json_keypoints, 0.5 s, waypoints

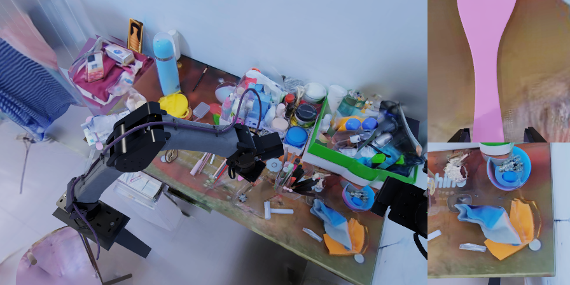R 275 -358 314, 47 1 -88, -2 -100 -2, 90. L 337 -40 20, 22 -6 -97, -17 -99 2, 28. Camera -17 -110 800, 44 24 -87, 47 -88 0
{"right": {"points": [218.6, -358.9, 419.7, 275.9, -303.3, 314.7, 274.1, -412.9, 312.9]}, "left": {"points": [310.3, -32.8, 136.9, 333.1, -63.2, 20.6, 341.1, -16.3, 19.7]}}

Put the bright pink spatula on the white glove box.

{"right": {"points": [218.5, -358.9, 419.8, 275.8, -303.3, 314.8, 274.0, -412.8, 313.0]}, "left": {"points": [311.5, -30.5, 129.0, 336.4, -58.8, 12.6, 344.6, -11.3, 12.8]}}
